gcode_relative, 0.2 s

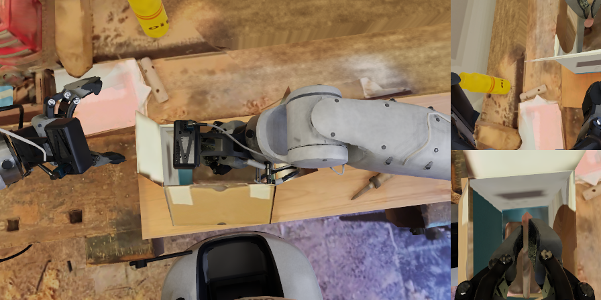R 366 47 179, 10 71 -70, 99 -12 2, 5. L 423 170 261, 35 -84 -41, -81 -5 -59, 119. Camera 235 13 801, 20 -3 -98, -14 -99 0

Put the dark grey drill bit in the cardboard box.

T1 G91 G1 X-0.6 Y-3.9 Z-21.9 A0.0 B0.0 C0.0 S0.0
T2 G91 G1 X0.0 Y0.0 Z0.0 A0.0 B0.0 C0.0 S119.8
